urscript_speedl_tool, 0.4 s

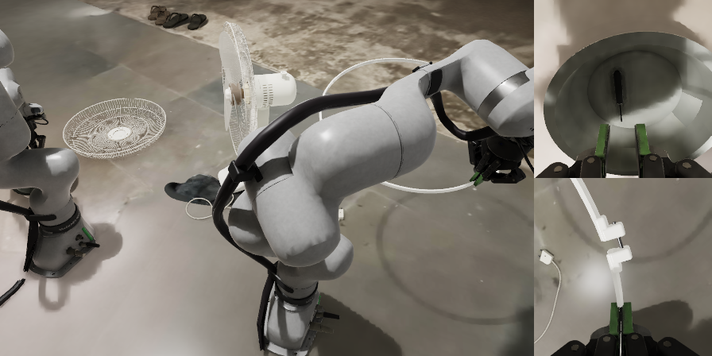R 482 548 586, 2 98 22, 48 18 -86, 5. L -910 886 1064, 4 98 -22, 100 -2 8, 25. Camera 1008, 0 68 73, 100 0 0

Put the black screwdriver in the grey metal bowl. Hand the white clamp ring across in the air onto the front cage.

speedl(in_tool([-0.025, -0.191, -0.196, 0.10, 0.05, -0.19]), a=5) # right
rq_move(255) # right
speedl(in_tool([-0.028, 0.138, -0.255, 0.00, 0.18, 0.18]), a=5) # left
rq_move(181) # left
